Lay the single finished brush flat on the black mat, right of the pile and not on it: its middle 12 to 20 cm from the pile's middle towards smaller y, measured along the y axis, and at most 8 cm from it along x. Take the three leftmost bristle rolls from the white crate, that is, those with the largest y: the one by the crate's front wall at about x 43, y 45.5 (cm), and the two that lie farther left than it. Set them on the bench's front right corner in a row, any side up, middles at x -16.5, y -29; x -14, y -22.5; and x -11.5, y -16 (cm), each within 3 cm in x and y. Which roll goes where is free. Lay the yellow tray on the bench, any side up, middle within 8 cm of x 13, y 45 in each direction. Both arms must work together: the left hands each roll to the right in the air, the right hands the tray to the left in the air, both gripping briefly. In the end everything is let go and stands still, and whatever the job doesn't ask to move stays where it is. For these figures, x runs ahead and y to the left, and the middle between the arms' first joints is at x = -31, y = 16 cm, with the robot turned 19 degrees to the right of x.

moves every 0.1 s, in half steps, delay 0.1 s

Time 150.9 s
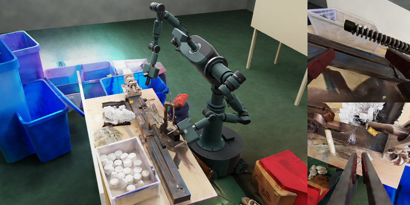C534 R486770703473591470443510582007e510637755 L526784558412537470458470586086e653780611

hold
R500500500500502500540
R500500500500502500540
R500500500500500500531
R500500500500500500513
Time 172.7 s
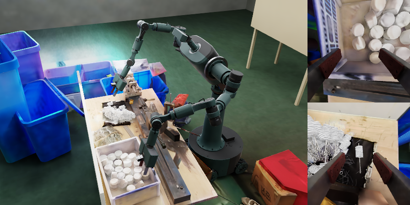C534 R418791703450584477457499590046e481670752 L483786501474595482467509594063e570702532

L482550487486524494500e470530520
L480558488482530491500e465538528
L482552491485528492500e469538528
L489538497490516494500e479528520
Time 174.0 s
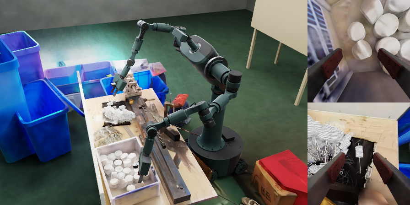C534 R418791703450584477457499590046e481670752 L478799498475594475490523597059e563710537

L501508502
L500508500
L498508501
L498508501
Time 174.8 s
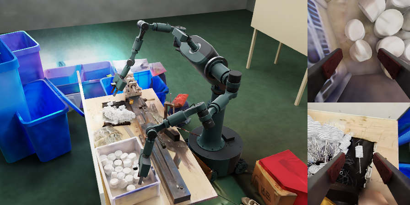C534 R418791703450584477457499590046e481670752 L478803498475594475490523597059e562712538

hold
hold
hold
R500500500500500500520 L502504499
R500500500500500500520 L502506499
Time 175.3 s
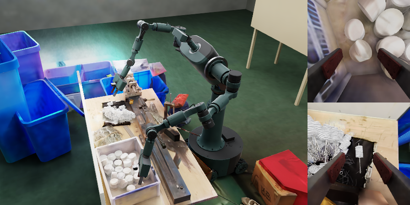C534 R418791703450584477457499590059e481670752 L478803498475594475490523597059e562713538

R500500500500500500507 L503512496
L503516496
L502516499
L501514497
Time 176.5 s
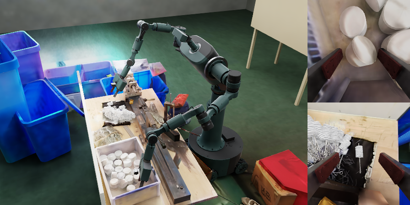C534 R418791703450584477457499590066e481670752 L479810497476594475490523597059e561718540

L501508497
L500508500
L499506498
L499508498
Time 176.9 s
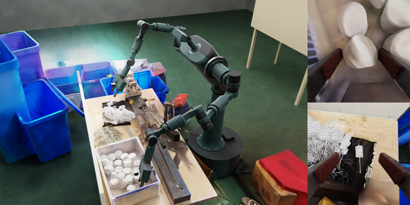C534 R418791703450584477457499590066e481670752 L479811496476594475490523597059e561719541

L500508500
L502508499
L501506497
L500504500500500500493
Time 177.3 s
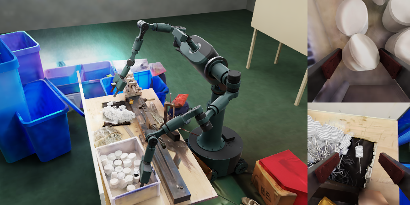C534 R418791703450584477457499590066e481670752 L479813496476594475490523597057e560721542

L500502500500500500493
L500500500500500500485
L500500500500500500493
L500500500500500500485
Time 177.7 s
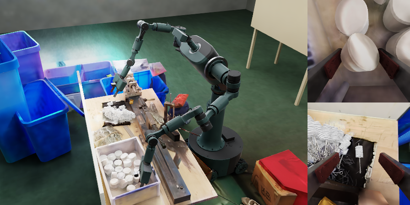C534 R418791703450584477457499590066e481670752 L479813496476594475490523597055e560721542

L500500500500500500493
L500500500500500500493
L500500500500500500493
hold
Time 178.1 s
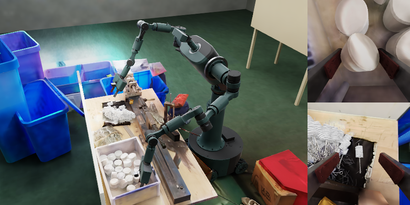C534 R418791703450584477457499590066e481670752 L479813496476594475490523597055e560721542

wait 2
R499500503e500500500
R501500506502498504500e498500505
R504500512504496507500e495500512
R506498515502496508500e494498519
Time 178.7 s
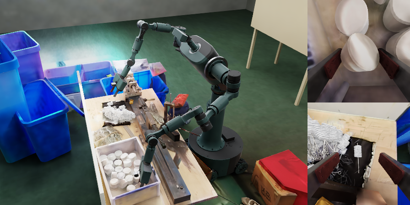C534 R419791704448583478456497590066e481670754 L479813496476594475490523597055e560721542

R508494516501494511500e492496524
R513488511499490514500e492496531
R516480501495486516500e492494536
R520470492493484517500e491494539
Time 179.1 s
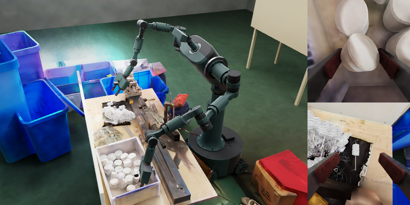C534 R421789707442577473450493586066e479669760 L479813496476594475490523597055e560721542

R529460478487484518500e491494543
R536450465480482517500e492496545
R548436454474478518500e493496547
R555420446467478520500e496496548
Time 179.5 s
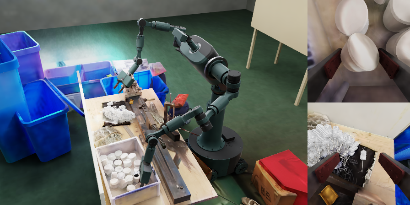C534 R429777699437563454439497579066e477668769 L479813496476594475490523597055e560721542

R562408442464478517500e497496545
R569396443460478514500e497494547
R576388446456478512500e499496546
R576382455455478510500e500498543
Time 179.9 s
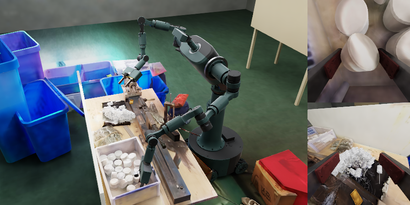C534 R444755687441538429426511567066e477668778 L479813496476594475490523597055e560721542

R574380465457480509500e501496540
R573384475459482508500e503498535
R564398484464484505500e502500529
R553416493471488502500e501500524
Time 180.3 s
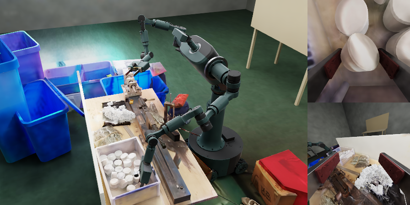C534 R461729681451508413417525549066e477667786 L479813496476594475490523597055e560721542

R539438497478492500500e502500517
R524464499487494500500e500500509
R511486499496496500500e500500504
R502498499
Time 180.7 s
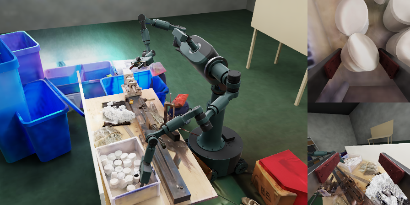C534 R465722681454501411415529544066e477667789 L479813496476594475490523597055e560721542

hold
hold
hold
hold
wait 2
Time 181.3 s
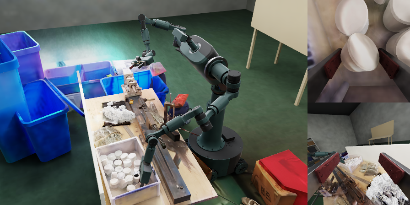C534 R465722681454500411415529544066e477667789 L479813496475594476489522597055e563719539

L502488504509492504490e510490488
L506454511529472516490e535468459
L506408520551454528490e567446431
L502370529559452535490e586440427
L499360532555460532490e589446437
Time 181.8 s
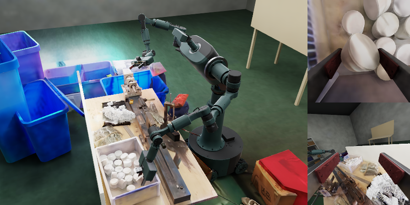C534 R465722681454500411415529544066e477667789 L480794502460592501459481589055e572713531

L500398521535476520490e560468464
L501456506514492509490e527488486
L502490499
hold
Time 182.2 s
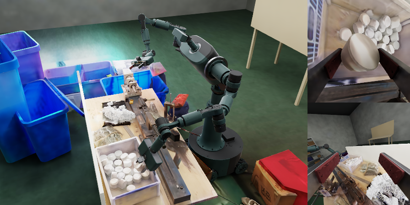C534 R465722681454500411415529544066e477667789 L480783504453588508455469584055e580708526

hold
hold
L479500529504500503490e493502504
L429496610518502513490e474512516
L377484721540506524490e451528531
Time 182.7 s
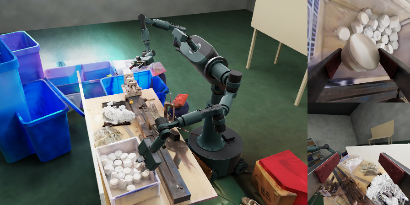C534 R465722681454500411415529544066e477667789 L473783514450585513456462582055e577709528

L358466822564506527490e435544548
L422478708541504514490e459528533
L442460741553506510490e456536541
L435406874594502511490e437564569
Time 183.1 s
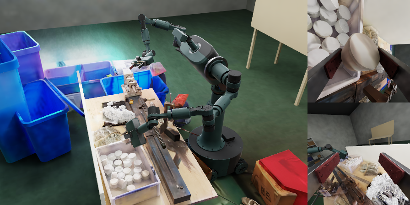C534 R465722681454500411415529544066e477667789 L450774568438564545466426559055e567717536

L471434757562506506490e458544549
L503418733565506495490e464548555
L518346814605502485490e455572582
L528404702566506488490e471548556
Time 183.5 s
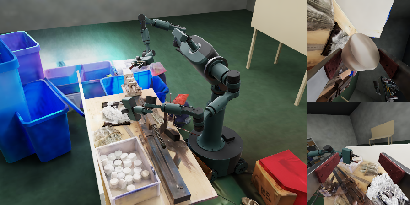C534 R465722681454500411415529544066e477667789 L449750638442523578465406501055e558728548

L536400655561506483490e480544556
L549356673584506474490e479556572
L555370647575512474490e483552570
L531424572544506481490e493530542
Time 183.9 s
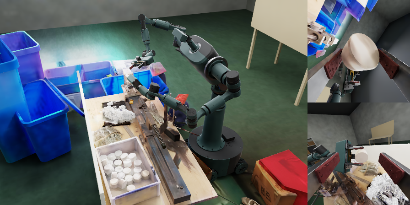C534 R465722681454500411415529544066e477667789 L457725668446491584450423460055e553738561

L514472527517502493490e497512515
L503496505
hold
hold
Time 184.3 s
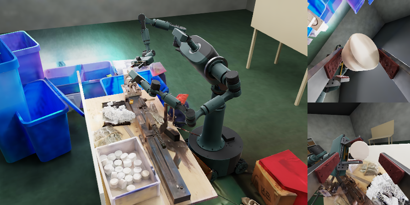C534 R465722681454500411415529544066e477667788 L459722672447486583448428454055e553741565

hold
R486504473e495506478
R462510423e488512439
R460508415e490514433
R484502457e496508466
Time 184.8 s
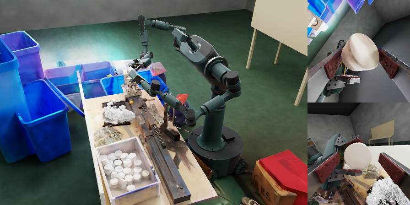C534 R459722669454500411415529544066e476668782 L459722672447486583448428454055e553741565

R497500490
hold
hold
hold
R500500500500500500493
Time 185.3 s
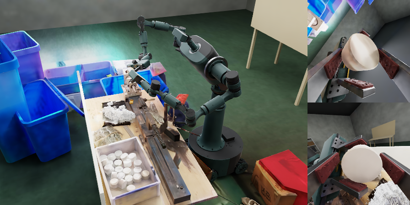C534 R459722667455499411415529543066e476669779 L459722672447486583448428454055e553741565

R500500500500500500493
R500500500500500500485
R500500500500500500485
R500500500500500500485
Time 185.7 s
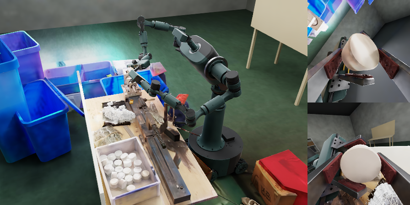C534 R458722668454500411415529544050e476669779 L459722672447486583448428454055e553741565

R500500500500500500485
R500500500500500500485
R500500500500500500493
R500500500500500500493
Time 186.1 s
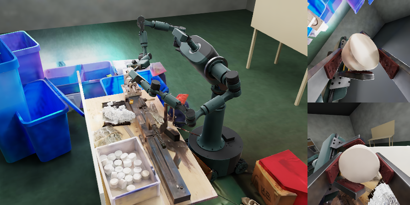C534 R458722668454500411415529544049e476669779 L459722672447486583448428454055e553741565

R500500500500500500493
hold
hold
hold
L500500500500500500524
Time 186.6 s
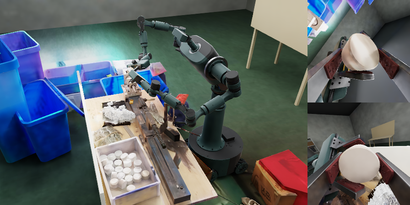C534 R458722668454500411415529544049e476669779 L459722672447486583448428454060e553741565

L500500500500500500524
L500500500500500500512
hold
hold
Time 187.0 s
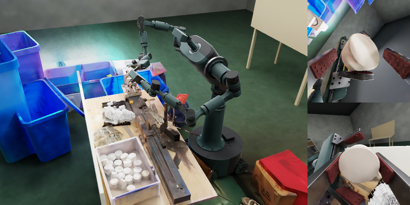C534 R458722668454500411415529544049e476668781 L459722672447486583448428454078e553741565

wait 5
R496500509502502499490e503494510
R486496537510508497490e512474536
R478490570519514492490e530450570
R482482598523518488490e549436601
R502474612524518481490e568436625
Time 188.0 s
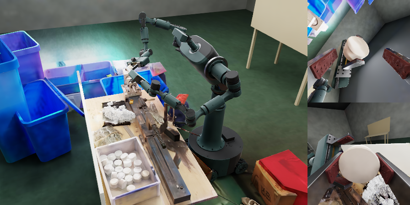C534 R455721681447513416421527555049e483661794 L459722672447486583448428454078e553741565

R533468614518514475490e586446638
R567464605509508470490e600464642
R600460583502498470490e605482635
R618456557496492471490e602504620
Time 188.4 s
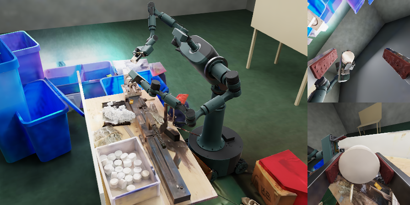C534 R473713704450535421431539561049e503653823 L459722672447486583448428454078e553741565

R623456537491488475490e586518599
R606462521491486482490e566524574
R565476508494490489490e538516541
R522490504e515506515
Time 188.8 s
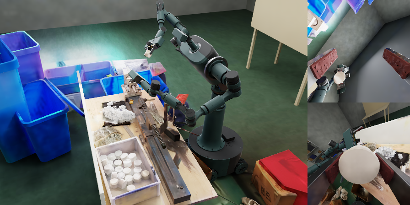C534 R491708708461536416431550553049e515655837 L459722672447486583448428454078e553741565

hold
hold
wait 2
R491528500507500496490e486496487
R471606509524504485490e457482453
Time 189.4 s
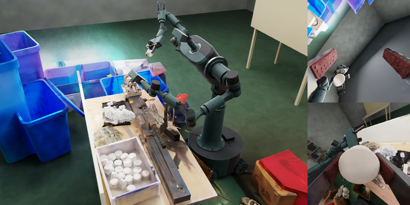C534 R490709709461538416432550554049e512654834 L459722672447486583448428454078e553741565

R454698529547506473490e423474410
R457772561566504467490e392482369
R474800602575500467490e379508340
R501798640580494471490e382536323
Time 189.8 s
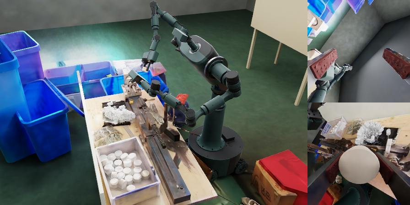C534 R481762722471578444444534576049e496654812 L459722672447486583448428454078e553741565

R516760659576488478490e400564322
R519700648566482483490e427576344
R515640619549482490490e453572376
R510578570528488494490e477548426
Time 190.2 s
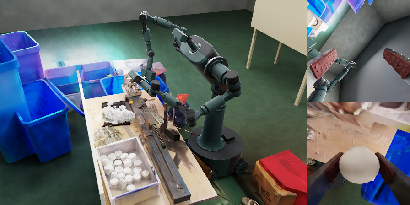C534 R484807752485598486439502579049e479664783 L459722672447486583448428454078e553741565

R504528525511494499490e492520472
R502504504
hold
hold
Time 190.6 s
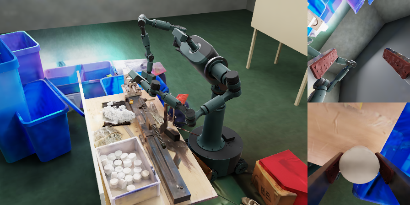C534 R485811756487599490437499577049e477669775 L459722672447486583448428454078e553741565

hold
R500504500 L500500500500500500493
R500506500 L500500500500500500493
R500508500 L500500500500500500486
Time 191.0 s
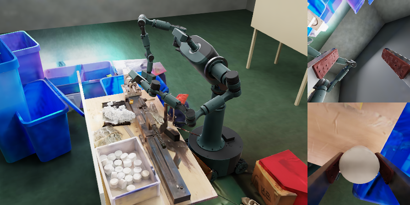C534 R485811756487599490437499577049e477670775 L459722672447486583448428454072e553741565

R498508501 L500500500500500500488
R500508500 L500500500500500500495
R500508500
R500508500
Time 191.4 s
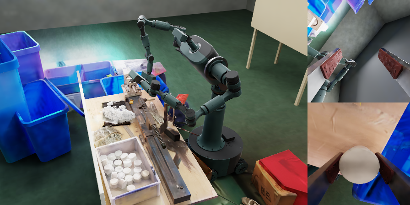C534 R485813756487599491437499577049e476672775 L459722672447486583448428454061e553741565

R500506500
R500506500
R500508500
R500508500
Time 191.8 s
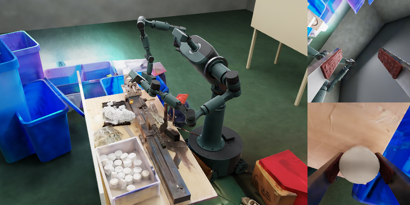C534 R485815756487599491437499577049e475673775 L459722672447486583448428454061e553741565

R500504500
R500502500500500500518
R500500500500500500518
R500500500500500500508
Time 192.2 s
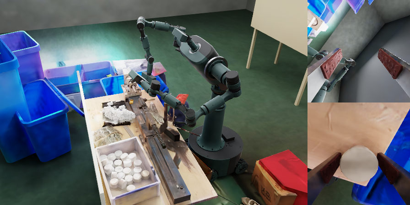C534 R485815756487599491437499577066e475674775 L459722672447486583448428454061e553741565

hold
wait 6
R497490499498500501500e502492512
R493468495489498506500e509476547
R490438485477496512500e519460587
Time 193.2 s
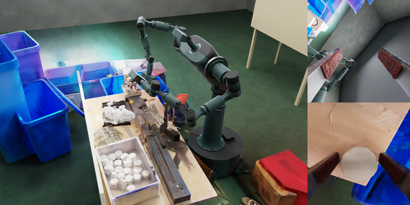C534 R484813755485598487436501577066e477671781 L459722672447486583448428454061e553741565

R489408467466494518500e534450620
R491384448458492522500e551450640
R491362432450494526500e568460650
R492350425448494530500e575476642
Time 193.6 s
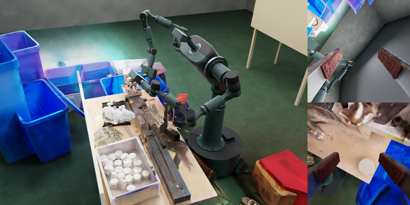C534 R482788744472586457430513571066e485663805 L459722672447486583448428454061e553741565

R497350429451496531500e573492622
R500372444462496527500e561502590
R501420468476498515500e539506556
R501468488489500506500e516504521
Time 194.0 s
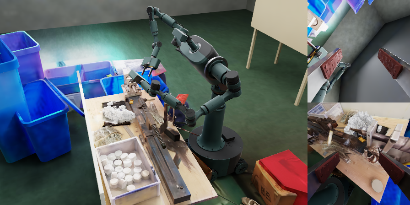C534 R483762733460564434425519564066e497661825 L459722672447486583448428454061e553741565

R499494498
hold
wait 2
L502508495490502503500e496484488
L506536477466508509500e495450464
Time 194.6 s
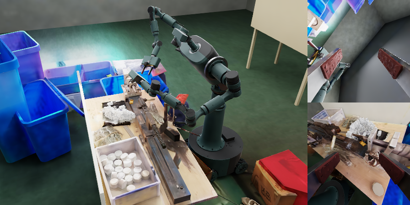C534 R482762732460563434425519564066e498662828 L459725671448491585447425460061e552735560

L503572437437514513500e495412439
L494600377413512512500e505382423
L485606304404504506500e522364418
L482592243405494496500e539364423
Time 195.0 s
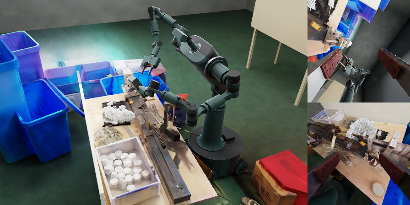C534 R482762732460563434425519564066e498662828 L459744646454535582450414510061e555718550

L489560223417484489500e548382436
L501526253435480489500e546408453
L507504342462486493500e532446474
L503496437486494499500e513480491
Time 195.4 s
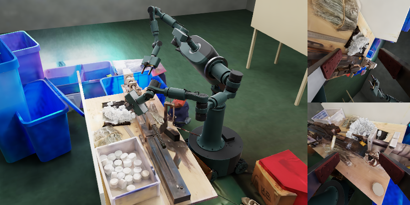C534 R482762732460563434425519564066e498662828 L458753596451572549441431542061e562699539

L499498489
hold
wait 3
L490522473495496498500e496506502
L471582398478486498500e491520505
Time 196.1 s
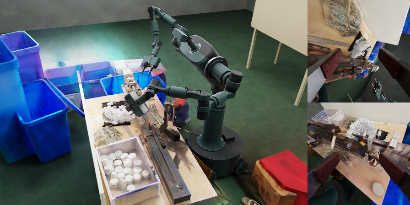C534 R482762732460563434425519564066e498662828 L457753593450573547441432543061e563698538

L461650306455478497500e488536507
L480692230435476493500e485552510
L499616331459486495500e492534506
L522606319452490491500e492538506
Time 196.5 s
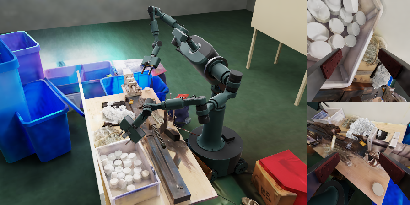C534 R482762732460563434425519564066e498662828 L454786550450586511431453554061e560706540

L544628228425492487500e490556512
L573612219421498478500e494562510
L568564286435504480500e497550511
L542530383462504488500e500530504
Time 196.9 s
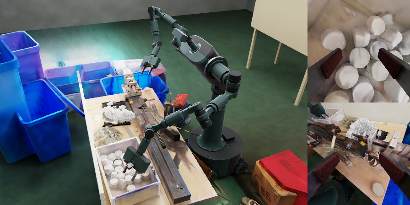C534 R482762732460563434425519564066e498662828 L466806496460584464427494568061e559715542

L516508458486502496500e502510499
L503502492
hold
hold
